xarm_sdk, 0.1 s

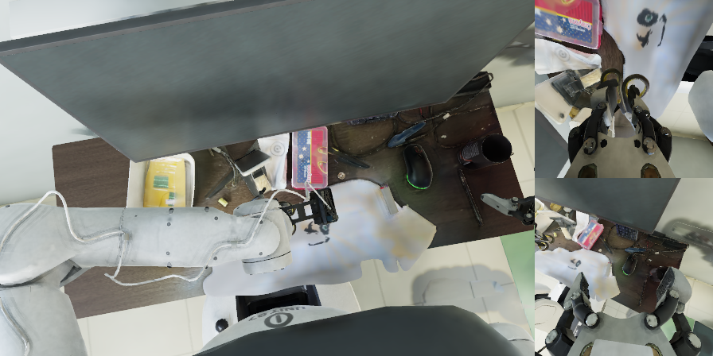R 255 -447 302, 76 32 -57, 38 -93 -2, 120. L 268 -43 136, 14 -19 -97, -99 -4 -13, 15. Camera 218 -3 902, 19 -4 -98, -20 -98 0
right.set_servo_cartesian([255.0, -447.4, 302.5, -178.2, -55.1, 20.6])
right.set_gripper_position(850)
left.set_servo_cartesian([267.9, -42.8, 135.6, -172.2, -11.4, -89.5])
left.set_gripper_position(110)

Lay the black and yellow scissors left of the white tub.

left.set_servo_cartesian([267.1, -12.7, 137.6, -172.7, -11.4, -86.0])
left.set_gripper_position(0)
